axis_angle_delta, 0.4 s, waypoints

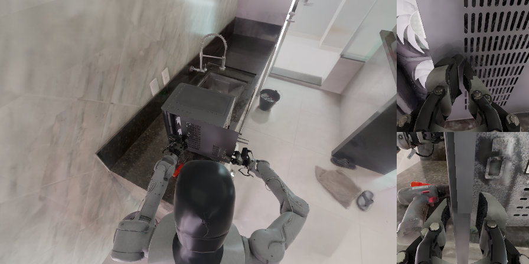R 534 -145 132, 30 94 13, 95 -31 1, 36. L 592 120 199, 92 -38 6, -38 -92 0, 0. Camera -68 -1 1101, 62 4 -79, 8 -100 1

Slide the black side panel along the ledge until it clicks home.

right position: -1.8 -4.8 -1.6; rotation: -0.73 0.38 -0.57 6.2; gripper: 3.6
left position: 0.0 0.0 0.0; rotation: 0.19 0.60 0.77 0.1
